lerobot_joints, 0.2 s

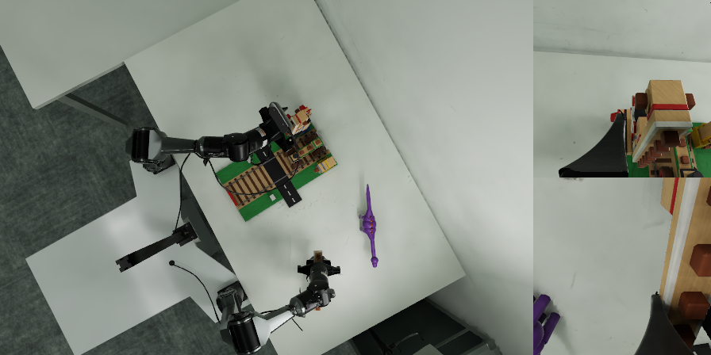R joints -11 97 -61 16 48 97, 345 -316 85, 24 17 -96, -88 46 -13, 31. L joints -30 97 -96 37 50 -47, 464 146 307, 81 5 -58, 7 -100 0, 79. Camera 294 -5 1331, 2 4 -100, 88 -47 0
{"right_j1.pos": -10.6, "right_j2.pos": 96.8, "right_j3.pos": -60.9, "right_j4.pos": 16.0, "right_j5.pos": 48.2, "right_j6.pos": 96.9, "right_grip.pos": 31, "left_j1.pos": -30.0, "left_j2.pos": 96.6, "left_j3.pos": -96.1, "left_j4.pos": 36.9, "left_j5.pos": 49.9, "left_j6.pos": -47.1, "left_grip.pos": 79}

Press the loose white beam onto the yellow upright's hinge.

{"right_j1.pos": -5.6, "right_j2.pos": 96.2, "right_j3.pos": -62.9, "right_j4.pos": 17.7, "right_j5.pos": 42.1, "right_j6.pos": 89.5, "right_grip.pos": 0, "left_j1.pos": -30.0, "left_j2.pos": 96.6, "left_j3.pos": -96.1, "left_j4.pos": 36.9, "left_j5.pos": 49.9, "left_j6.pos": -47.1, "left_grip.pos": 80}
